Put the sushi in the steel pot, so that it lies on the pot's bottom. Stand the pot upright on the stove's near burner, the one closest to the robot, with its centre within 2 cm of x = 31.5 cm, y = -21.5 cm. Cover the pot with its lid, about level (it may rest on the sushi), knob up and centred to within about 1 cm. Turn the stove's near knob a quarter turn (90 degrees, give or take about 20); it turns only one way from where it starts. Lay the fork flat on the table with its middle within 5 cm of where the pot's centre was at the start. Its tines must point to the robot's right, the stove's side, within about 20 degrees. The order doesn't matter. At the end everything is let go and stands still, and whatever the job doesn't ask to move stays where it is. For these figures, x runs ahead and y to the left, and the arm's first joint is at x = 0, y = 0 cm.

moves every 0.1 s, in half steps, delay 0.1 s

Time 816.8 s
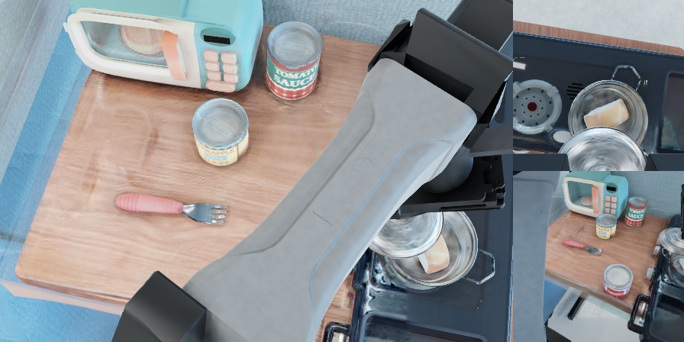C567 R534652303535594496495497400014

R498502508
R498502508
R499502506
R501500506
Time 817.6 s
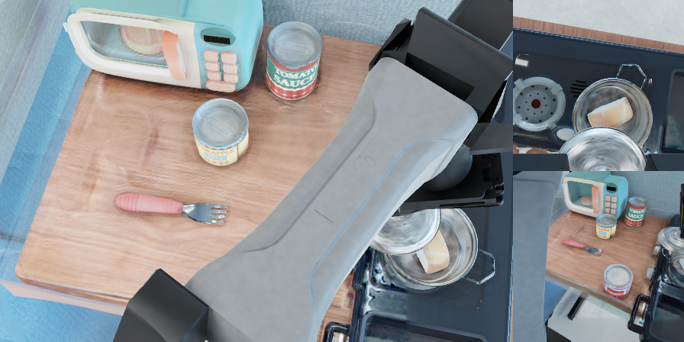C567 R534652304533594497496498400014

R526512494502498500490
R553522486502496499490
R567538477
R571552472
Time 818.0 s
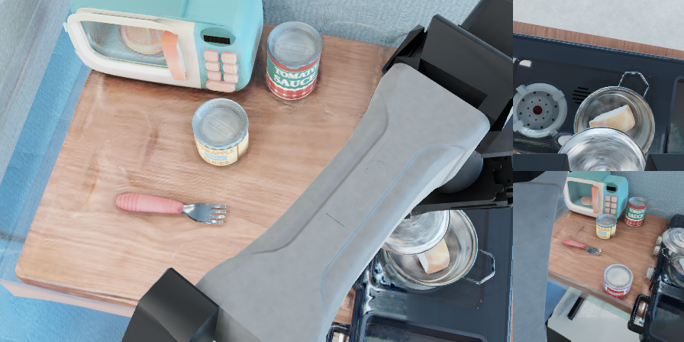C567 R540654303534594499496501400014

R543556477498498501490
R516558483495498505490
R500540490
R496524493
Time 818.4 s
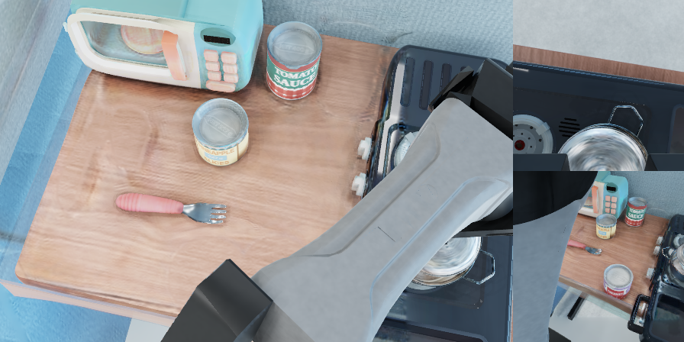C567 R546661300534594498496499400014

R495514495
R494512492
R494512492
R492512490
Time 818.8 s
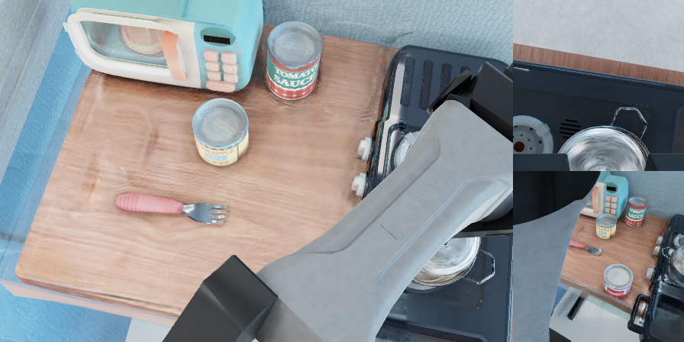C567 R546661300534594499497500400014

R492510492
R494508492
R497504495
R497502495
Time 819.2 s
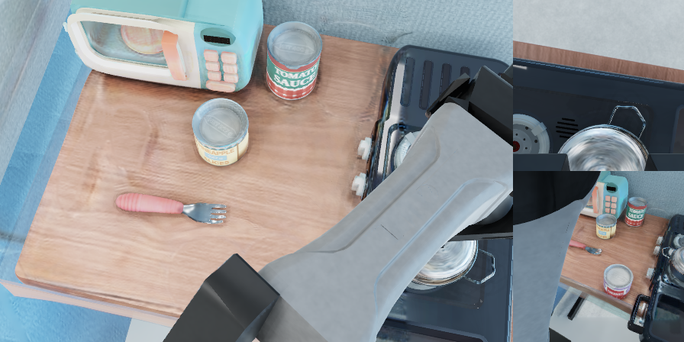C567 R545662300533594498497499400014

R495502495
R497502495
R497502495
R497502495
R497502495
R497502495
R497502495
R497502495
R497502495498500501517
R497502497498500501517
R497502495498500501517
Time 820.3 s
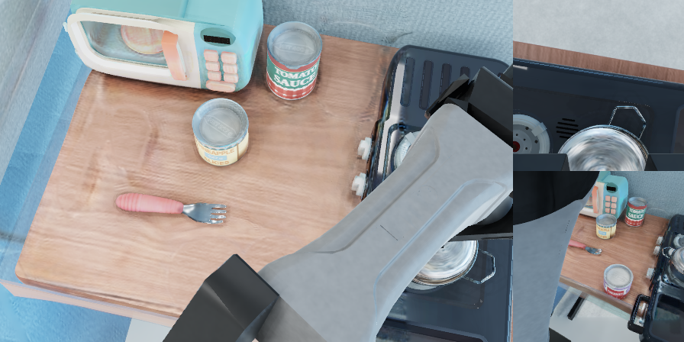C567 R545662299533594497497498400031

hold
R501500504
R501500504
R493468502
R484434498
R457402498503502497512
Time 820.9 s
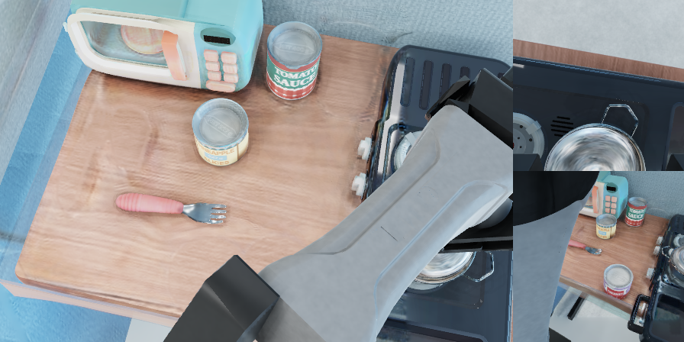C567 R544662298531595495497496400031

R437376503508504494512
R433390512508502492524
R443412515506502493516
R471446509506504493510
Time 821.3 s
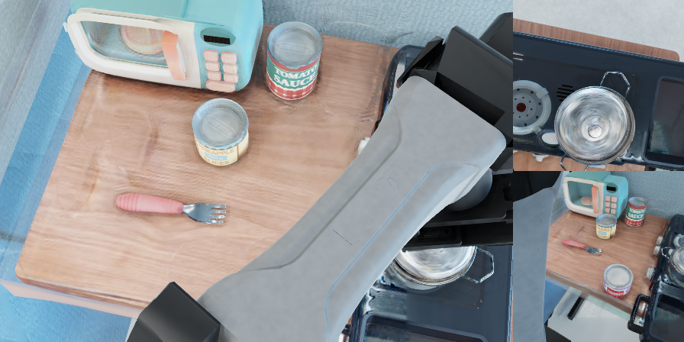C567 R533649299530595497500497400064

R491468504503506495500
R506472499504508493500
R510472502506506491500
R513472505507506489500
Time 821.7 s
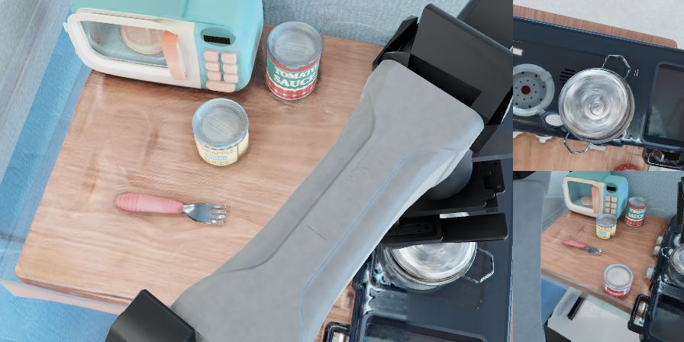C567 R530648299528596495499495400061

R515472508507504489500
R515472508507504489500
R511478507506502491500
R505486503503502495500
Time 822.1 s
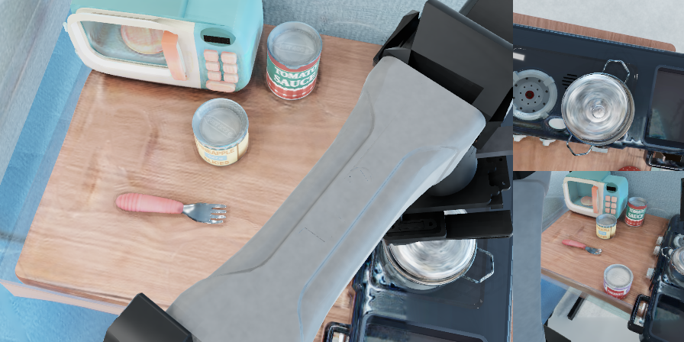C567 R532646300532595497497497400061

R502494500
hold
hold
hold
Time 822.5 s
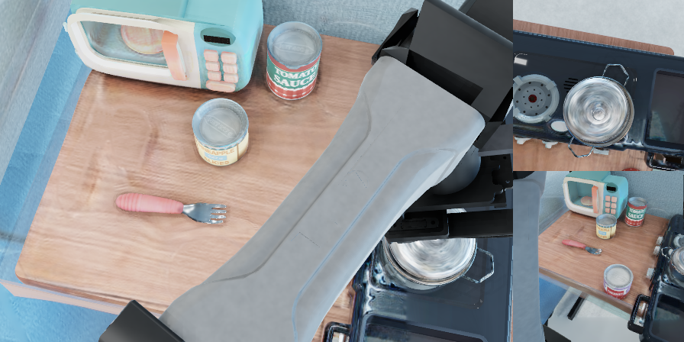C567 R532645300533594497497498400061

hold
hold
hold
hold
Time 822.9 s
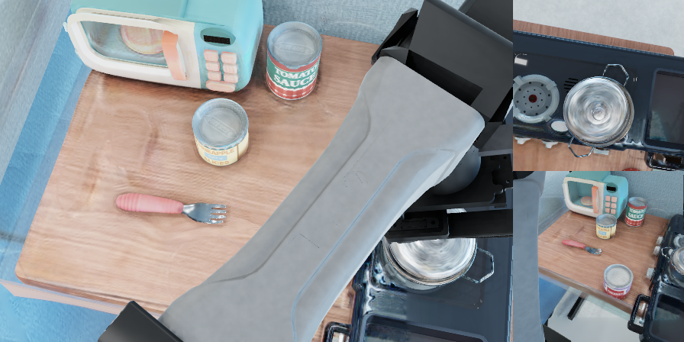C567 R532645300533594497497498400061

hold
hold
hold
hold
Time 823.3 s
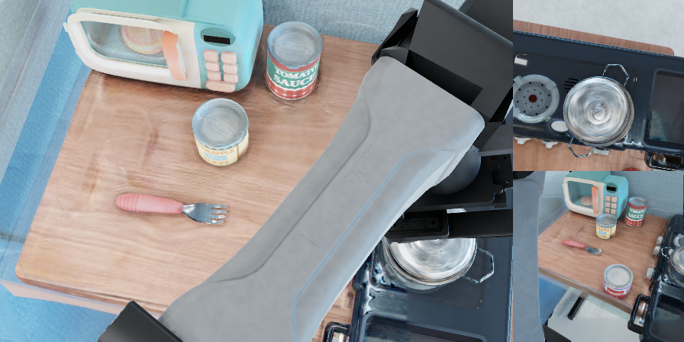C567 R532645300533594497497498400061

hold
hold
